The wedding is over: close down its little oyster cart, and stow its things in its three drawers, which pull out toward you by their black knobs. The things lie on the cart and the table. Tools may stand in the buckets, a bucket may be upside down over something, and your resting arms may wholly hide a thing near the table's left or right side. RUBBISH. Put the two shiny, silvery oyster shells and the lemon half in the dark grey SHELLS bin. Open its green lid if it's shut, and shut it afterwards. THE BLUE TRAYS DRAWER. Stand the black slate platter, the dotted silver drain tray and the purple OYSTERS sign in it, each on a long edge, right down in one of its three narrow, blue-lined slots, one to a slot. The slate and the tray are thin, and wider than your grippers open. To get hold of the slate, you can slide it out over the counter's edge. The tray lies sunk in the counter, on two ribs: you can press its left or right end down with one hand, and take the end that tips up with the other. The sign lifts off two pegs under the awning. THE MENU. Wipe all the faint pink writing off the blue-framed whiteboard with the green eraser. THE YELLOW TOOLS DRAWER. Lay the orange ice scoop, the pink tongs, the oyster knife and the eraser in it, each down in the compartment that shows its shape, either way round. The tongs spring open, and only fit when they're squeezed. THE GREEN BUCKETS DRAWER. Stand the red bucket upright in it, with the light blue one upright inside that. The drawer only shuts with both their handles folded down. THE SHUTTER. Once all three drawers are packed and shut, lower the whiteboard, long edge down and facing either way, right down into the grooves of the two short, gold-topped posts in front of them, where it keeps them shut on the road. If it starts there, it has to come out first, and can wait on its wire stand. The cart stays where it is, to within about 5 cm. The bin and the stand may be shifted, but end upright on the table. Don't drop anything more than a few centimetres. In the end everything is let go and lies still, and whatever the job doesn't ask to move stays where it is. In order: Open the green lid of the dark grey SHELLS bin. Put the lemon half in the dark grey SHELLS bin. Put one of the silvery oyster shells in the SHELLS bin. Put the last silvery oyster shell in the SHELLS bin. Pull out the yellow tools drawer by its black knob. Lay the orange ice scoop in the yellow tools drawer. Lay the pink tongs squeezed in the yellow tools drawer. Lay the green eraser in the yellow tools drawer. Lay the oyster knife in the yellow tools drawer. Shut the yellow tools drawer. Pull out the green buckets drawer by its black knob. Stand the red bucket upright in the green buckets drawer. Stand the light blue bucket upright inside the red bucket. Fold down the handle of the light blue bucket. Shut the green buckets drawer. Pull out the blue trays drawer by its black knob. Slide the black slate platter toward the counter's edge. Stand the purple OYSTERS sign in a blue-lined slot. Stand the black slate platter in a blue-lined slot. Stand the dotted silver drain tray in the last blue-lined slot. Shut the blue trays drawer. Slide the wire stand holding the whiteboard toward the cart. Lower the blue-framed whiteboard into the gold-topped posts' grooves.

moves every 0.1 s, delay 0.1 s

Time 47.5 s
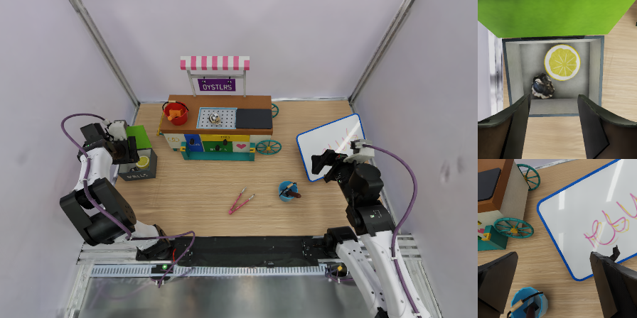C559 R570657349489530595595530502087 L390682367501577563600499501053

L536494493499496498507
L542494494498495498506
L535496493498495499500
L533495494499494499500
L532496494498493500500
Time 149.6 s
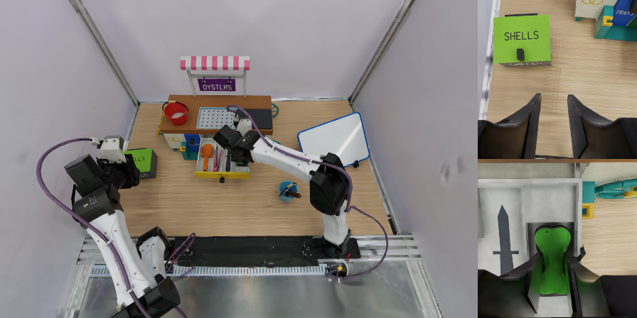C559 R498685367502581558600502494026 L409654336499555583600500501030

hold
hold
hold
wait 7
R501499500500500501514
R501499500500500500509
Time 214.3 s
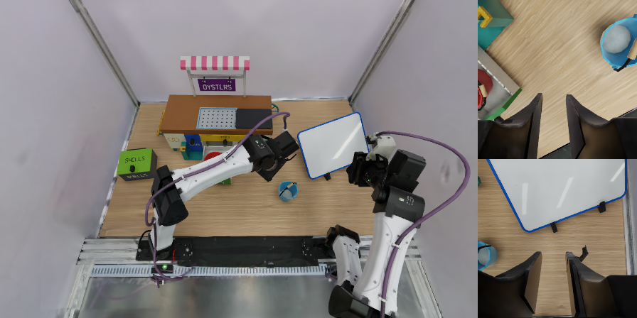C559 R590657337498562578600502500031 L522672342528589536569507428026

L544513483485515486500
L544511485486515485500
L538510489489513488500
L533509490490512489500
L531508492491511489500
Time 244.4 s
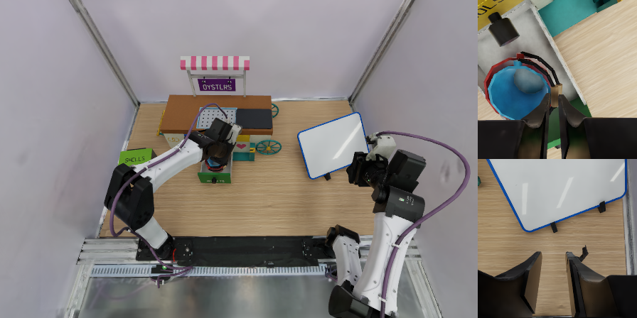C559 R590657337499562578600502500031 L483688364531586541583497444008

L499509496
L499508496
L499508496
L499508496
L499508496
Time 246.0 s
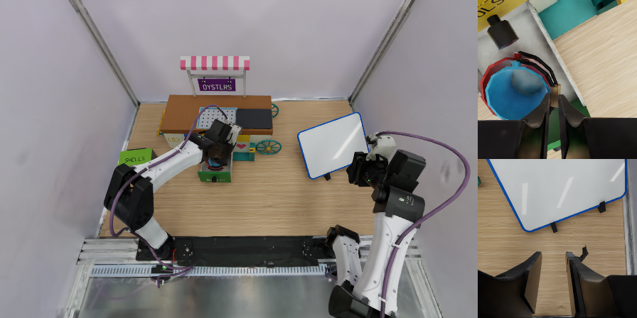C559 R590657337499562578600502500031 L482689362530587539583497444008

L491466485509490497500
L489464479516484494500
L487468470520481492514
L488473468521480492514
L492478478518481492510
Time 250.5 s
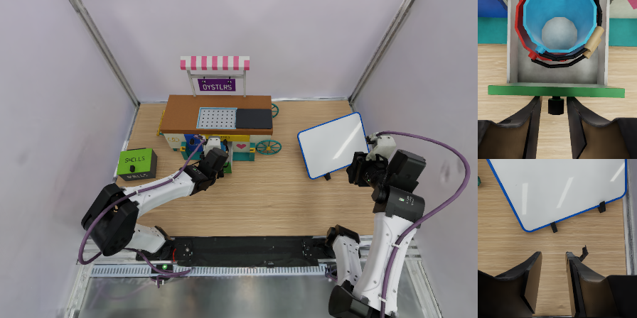C559 R590657337499562578600502500031 L472693361506565576600499493028

L505498545502503498500
L505498542502503498500
L505499540502503498500
L504499534502504498500
L504499531502504498500
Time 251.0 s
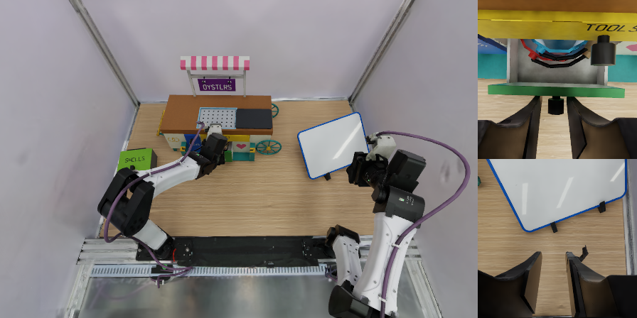C559 R590657337499562578600502500031 L472693376506565576600499493028

L504499528502503498500
L503499525502503498500
L503499522502503498500
L502499519502503498500
L502499519502502498500
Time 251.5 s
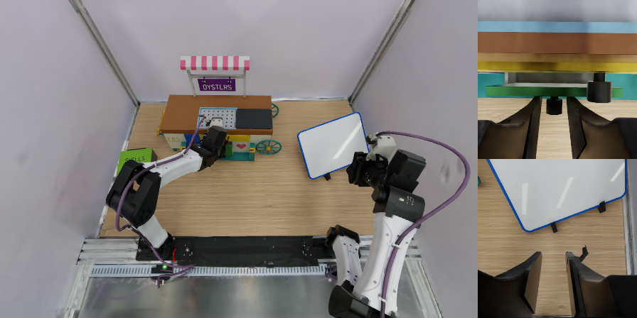C559 R590657337499562578600502500031 L473693382507565575600499492028

L502499519502502498500
L502499519502502498500
L502499517502502498500
L502500514502502498500
L503500511502502498500
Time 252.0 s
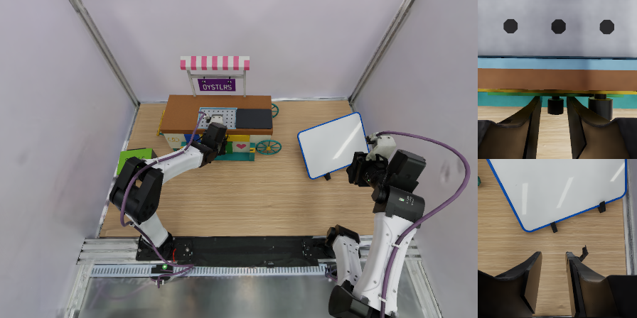C559 R590657337499562578600502500031 L473693385506565576600500492028

L503500510502502497500
L504500510502502497500
L503500510502502497500
L504500509502502498500
L504499507502502498500
L504499504
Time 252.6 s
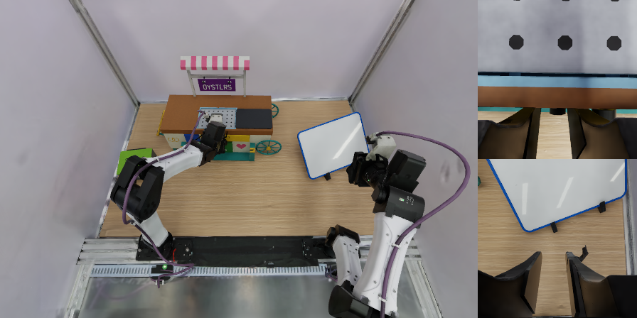C559 R590657337499562578600502500031 L472694387507565576600499492027

L503498503
L504499503
L505498503
L504498503
L504498503
L504498503
L504498503
L504499503
L504498503
L504498503
L502494489
L500490475
L497487467
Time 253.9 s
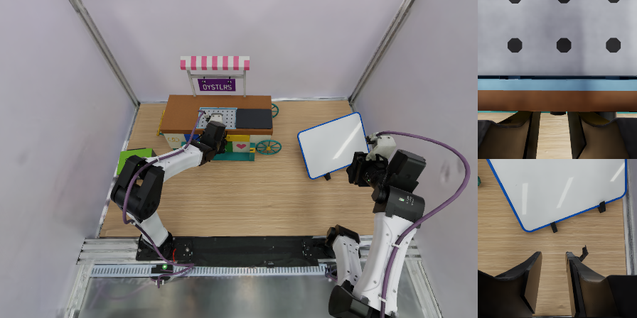C559 R590657337499562578600502500031 L472694387508564576600499491027

L483481464503500499506
L470479467504499500506
L464486473502498501500
L458490478502499503507
L454493482502499504506
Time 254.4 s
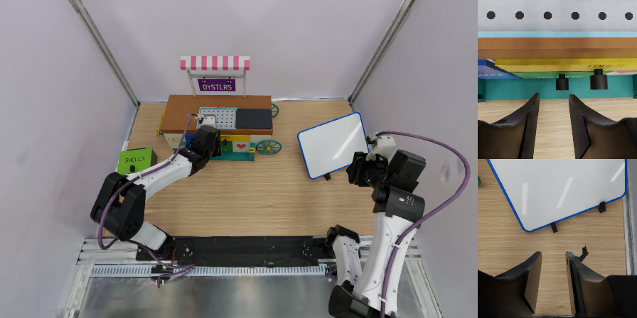C559 R590657337499562578600502500031 L469684380512556582599494489034

L455496482501499505505
L467499482500500505500
L474501484500501504500
L477505483498501504500
L475508482497501504500
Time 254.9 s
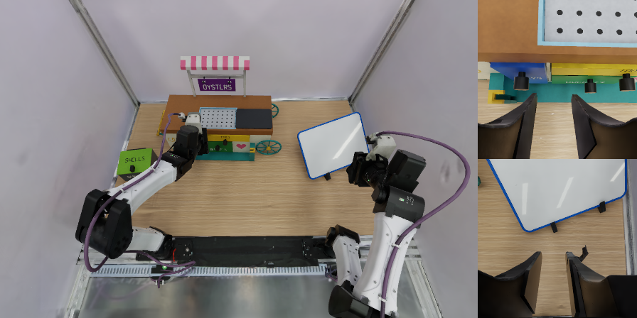C559 R590657337499562578600502500031 L457677380511549586599495490039

L475506483498500504500
L480507483497500504500
L483509483497500504500
L485510484496500504500
L484512483496500504500
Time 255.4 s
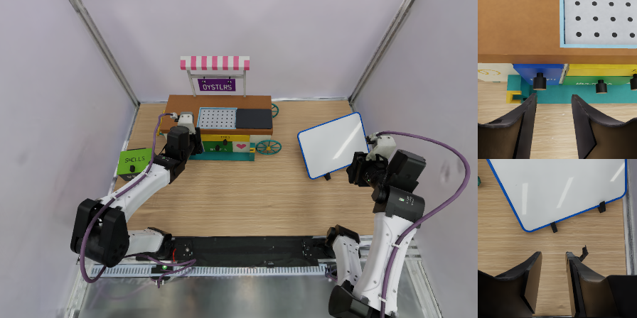C559 R590657337499562578600502500031 L451674380511546588599496490039

L483511483496500503500
L485512483496500503500
L488513484495500503500
L492515484495500503500
L493516484494500503500
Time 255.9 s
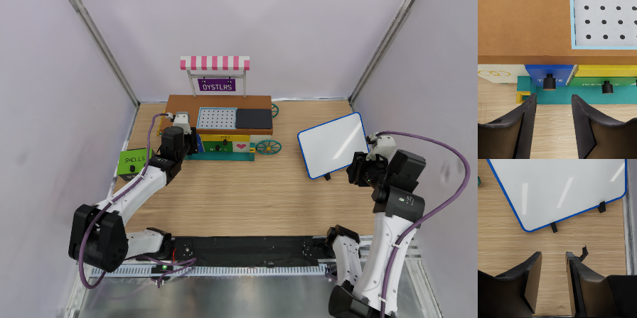C559 R590657337499562578600502500031 L449673379511544589599497489039

L493517484494499503500
L493516484494499503500
L493515486494499503500
L494511489495499502500
L496508493496499502500
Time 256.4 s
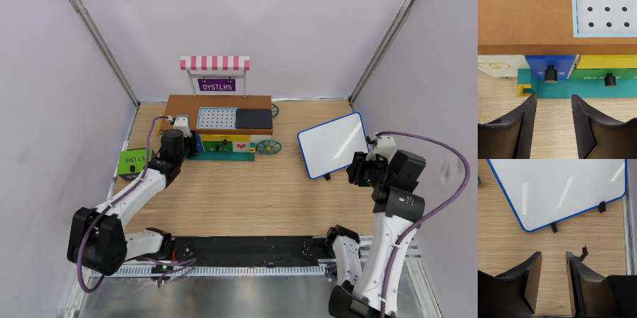C559 R590657337499562578600502500031 L448675376511547588599498489039

L497506496497499501500
L498503499
L498501500
hold
hold
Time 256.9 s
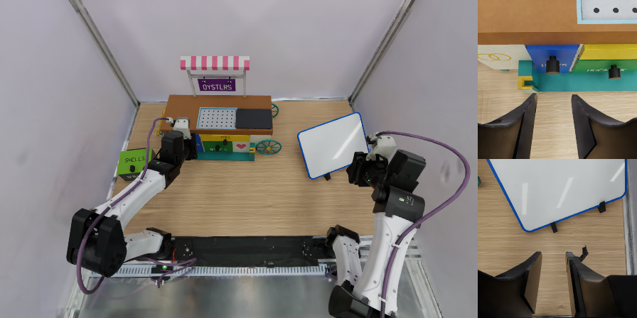C559 R590657337499562578600502500031 L447677375510550586599499489039

L500499502
L500499502
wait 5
L501506512
L501512523
L501516529501499500500
L502512532
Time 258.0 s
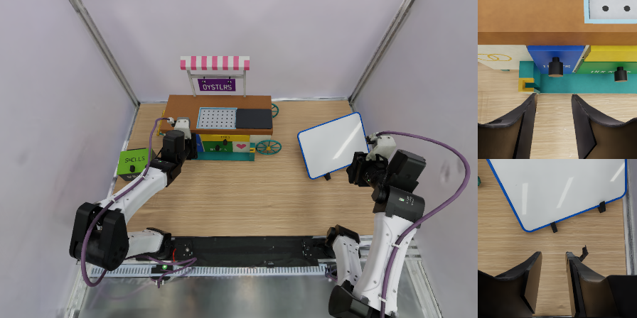C559 R590657337499562578600502500031 L446682377508552585600499491039

L505498529505501499500
L506489528507502498500
L506485521507502498500
L505486515506502498500
L505487510505502499500
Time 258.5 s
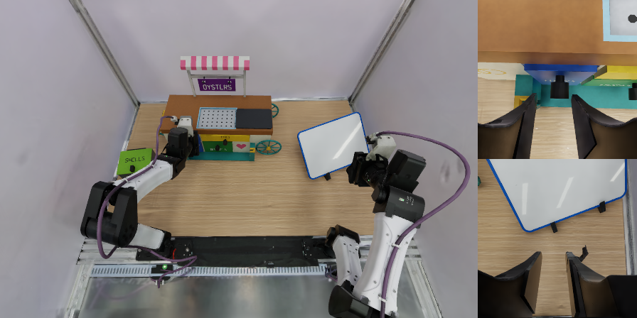C559 R590657337499562578600502500031 L446687384506553585600500493039

L505488509504502499500
L505489508504502499493
L505489508503503499493
L505490507503502499486
L504494504502502499486
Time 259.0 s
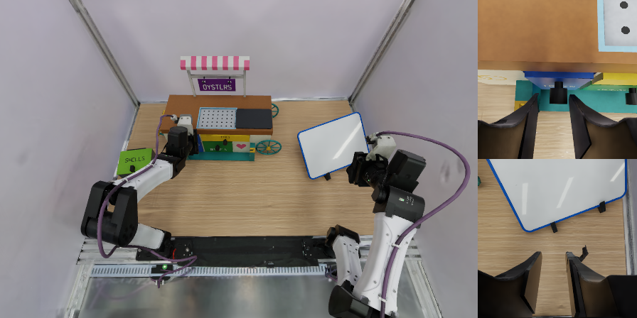C559 R590657337499562578600502500031 L446685385507550586600500492032

L502499501501501500486
L501502499499501500486
L500502499499501500488
L501502499499500500489
L501502499499500500493
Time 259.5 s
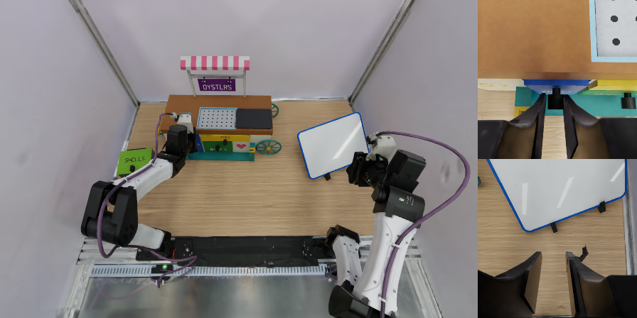C559 R590657337499562578600502500031 L447683386508549587600500491018

L501502499499500500493
L500502484499500500493
L499502469
L498503464
L497503453
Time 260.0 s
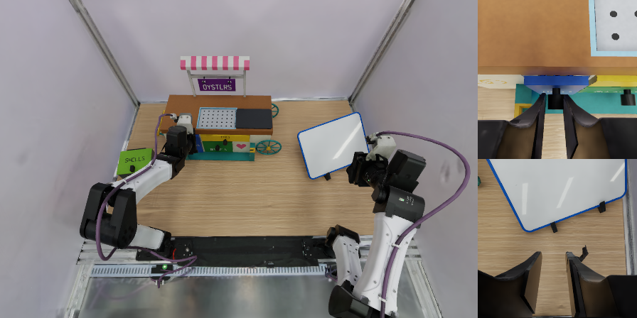C559 R590657337499562578600502500031 L446683384509549587600499490018

L497503451
L497503456
L497503454
L497503453
L497503457
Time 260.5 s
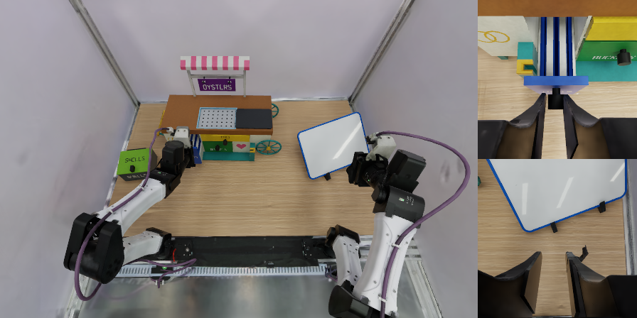C559 R590657337499562578600502500031 L446683369509549587599499490018

L497503455
L497502458
L497502460
L498502471
L498502476
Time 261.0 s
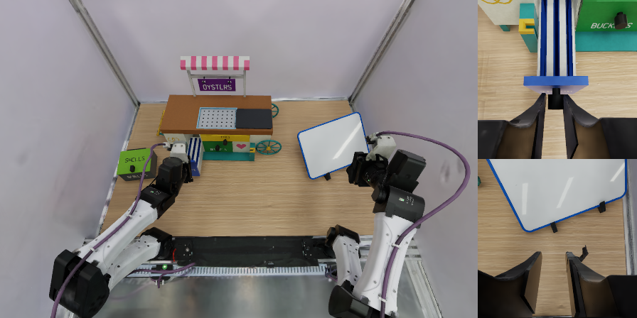C559 R590657337499562578600502500031 L445683354509550586599500490018

L498502480
L498502479
L498502480
L498502484
L498502486
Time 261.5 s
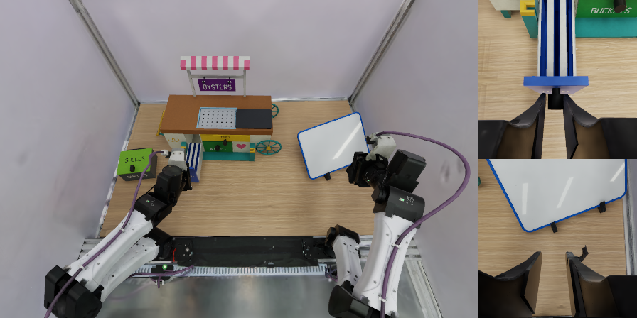C559 R590657337499562578600502500031 L445683347509550586600500490018

L499502488
L499502488
L498502488
L498502491
L499502494
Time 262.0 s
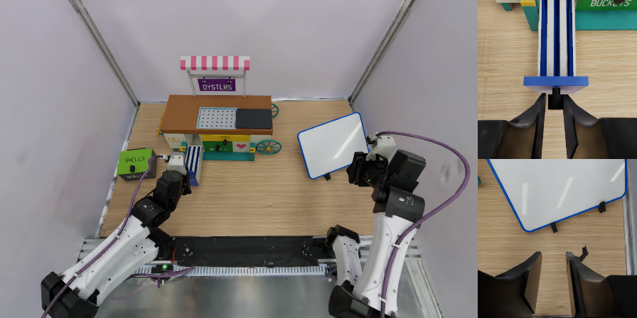C559 R590657337499562578600502500031 L445683343509550586600500490018

L499502497
L499502497
L499502497
L499502497
L499502497
L499502497
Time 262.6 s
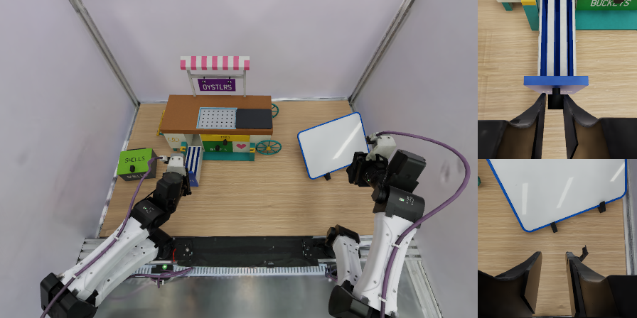C559 R590657337499562578600502500031 L445683342508549587600500491018

L499502497
L499502497
L499502497
L499502497
L499502497
R490500511501500500506 L499502497499500499517
R480501522501500500506 L499502497499500499517
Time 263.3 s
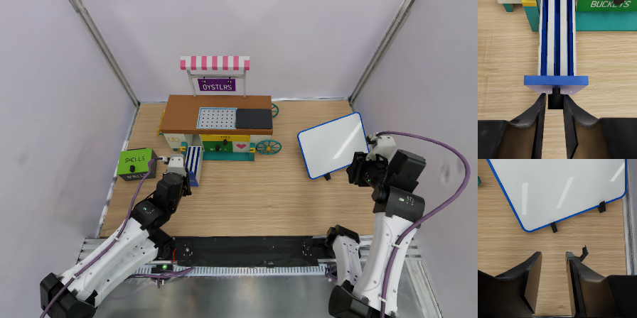C559 R590657337499562578600502500031 L445683342508548587600500491019

R472501533 L499503497498500499514
R484503527501505501500 L499507498497500500500
R490504529500509501506 L496499491496499500500
R490503531502510500506 L494488484497499498500
R481502537502508500500 L492476478498499496500
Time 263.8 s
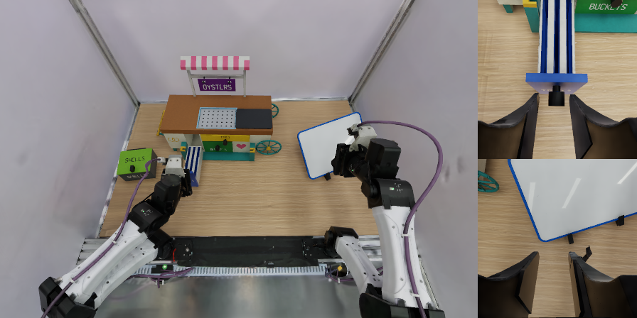C559 R578658346494563577600503505041 L444683340508550586600499491034

R485500530503507500500 L495473484501499496500
R487498531503509500506 L487473491502498492500
R485493533505508500506 L479480496500497490500
R478488538507507500505 L472480498500496487500
R483486532507505501500 L481478499502499489500
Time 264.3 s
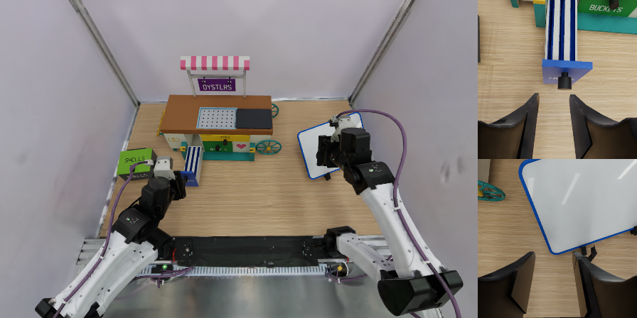C559 R570663355495567574600502504046 L439676336509547588599489496034

R483484534508506501506 L490476498503505489500
R482483535508506502506 L493476498504508489500
R474483541508505501500 L485472499505506486500
R479486533507504501500 L491474500506507490500
R480486532507505501506 L498473500506511490500
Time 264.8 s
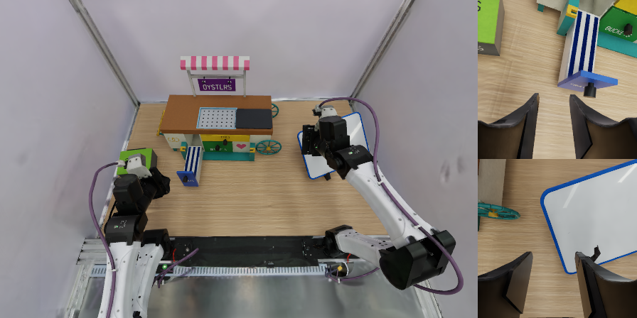C559 R560663367496566575600502503052 L427670336504545589596472509034

R480485533507505501506 L501473500505513489500
R473484540507505502500 L491471501505510486500
R479487532506504502500 L492475501505508490500
R479489531506505501506 L497475501507511490500
R479487532506505501506 L498473500507511489500
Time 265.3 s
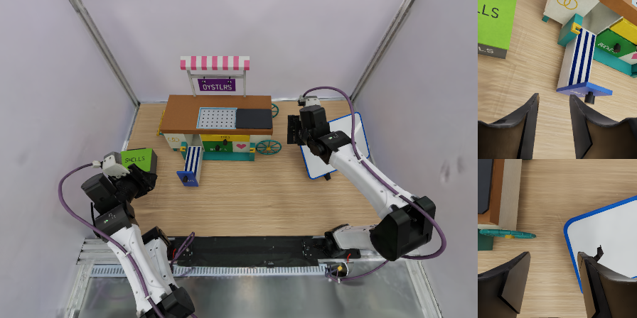C559 R551664378497565576600502502059 L420665336510542590589457510034

R472485539506504501505 L488469500508507487500
R478488532506504501500 L490473501507506491500
R479490530505504501506 L493475500507507490500
R478490530505504501506 L493473500507507489500
R472487537505504501500 L485469500508505487500
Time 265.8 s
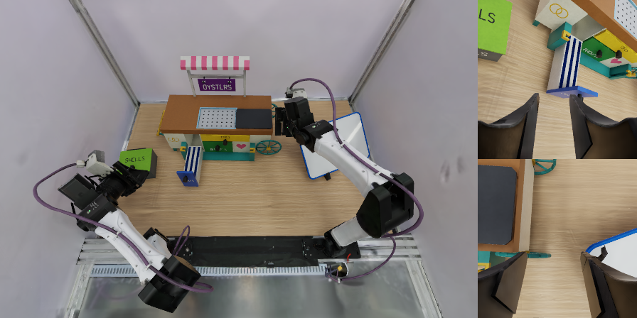C559 R541663390498564577600502501069 L414658336518537591580441508034

R478490529504503501500 L487475500507504490500
R479493527503503500500 L498482499507505494500
R479493527503504500500 L507486498506506499500
R472491534504504500500 L509485499507505502500
R478495525503503500500 L507486499506505502500
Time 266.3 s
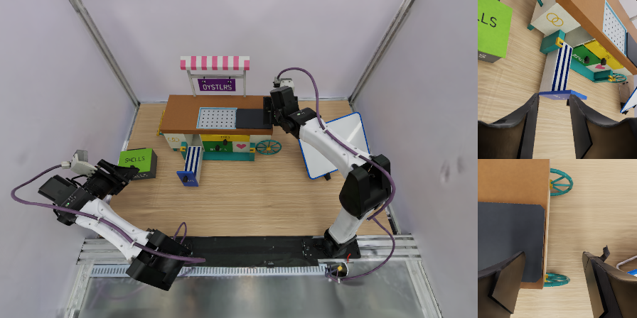C559 R532662401497562579600503501069 L408655337521534591573432508034

R480500523501503499500 L505486500506504503500
R481498524501504499500 L504487500506504502500
R476493531502504499500 L503489500505503502500
R480496523501503499500 L503492500503502501500
R484501516499503498500 L502496499
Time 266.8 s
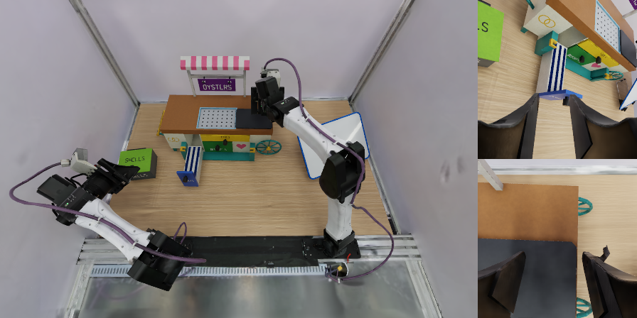C559 R520662414496560580600505501069 L410652337525530592574433502034

R489502512499503498500
R489497514500504498500
R490499512500503498500
R492500508500503498500
R495501505499503498500
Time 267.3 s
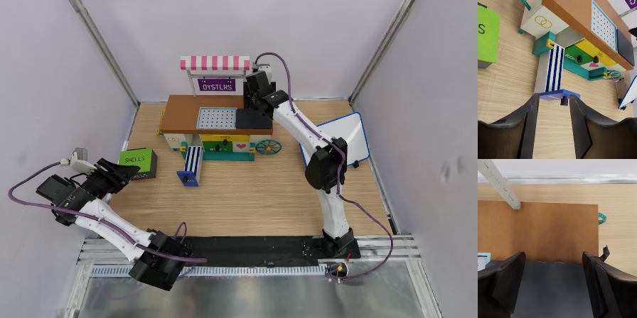C559 R515662420497560580600504501069 L410652337525530592574433501034

R497500504500503498500
R496498505500503499500
R496499505500503498500
R495499505500503498500
R497501502500503498500
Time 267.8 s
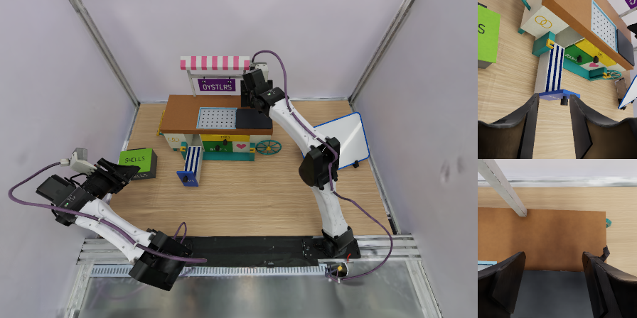C559 R513662422497560580600505500069 L410652337525530592574433501034

R500502499500503498500
R502501498500503498500
R502499498500503498500
R502499498500503499500
R502499499
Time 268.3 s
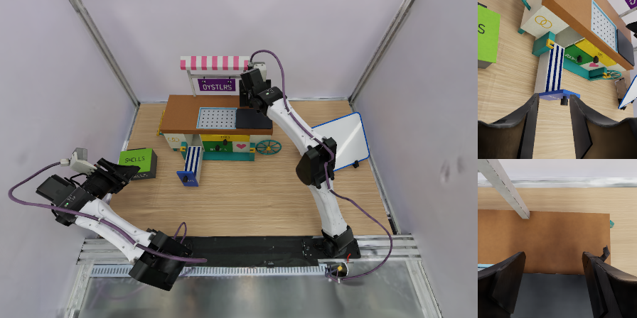C559 R512663423498561579600504500069 L410652337525530592574433501034

R501498499
hold
hold
hold
hold
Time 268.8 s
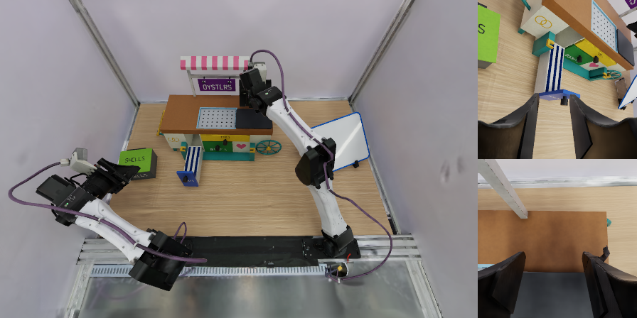C559 R512662422500560580600503497069 L410652337525530592574433501034

hold
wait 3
R501504501
R502508501
R503513500
R504516500
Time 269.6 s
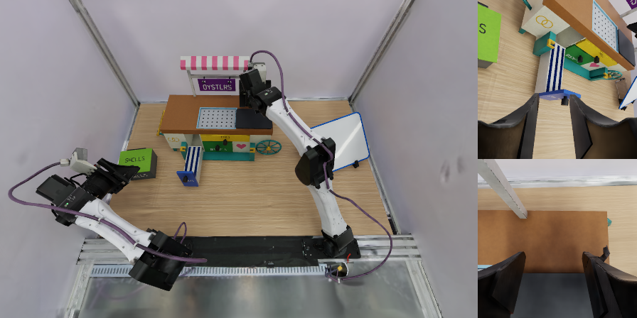C559 R512664423501561579600503497069 L410652337525530592575433502034

R504507500
R500500500500500500500
R500500500
R501499498
hold
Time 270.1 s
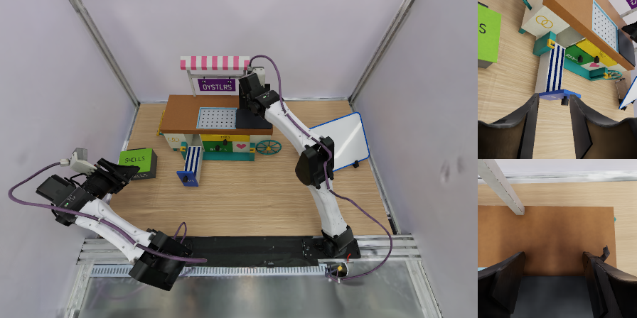C559 R512667423501561579600502497069 L410652337525530592575433502034

R501502499
R501503499
R501502499
hold
hold
